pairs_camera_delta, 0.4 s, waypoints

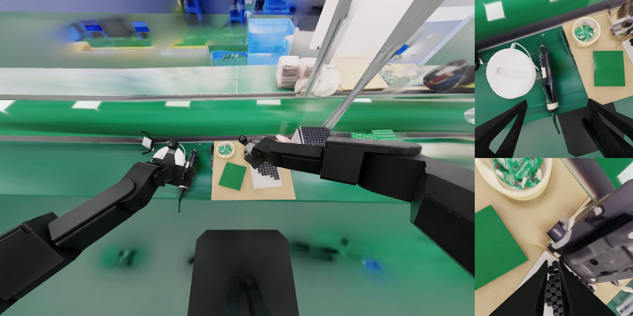R 75 11 688, -11 26 96, 70 -66 26, 17. L -210 48 558, 14 2 99, 96 23 -14, 99. Base. Camera 632, 0 -50 -87

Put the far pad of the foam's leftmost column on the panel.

R: position x=+1 y=+2 z=+6 rotation rx=+0.3 ry=+0.3 rz=+0.3 grip=+1 | L: position x=+0 y=+0 z=+0 rotation rx=+0.0 ry=+0.0 rz=-0.1 grip=+1 | base forward=+0 left=+0 turn_left=+0.0
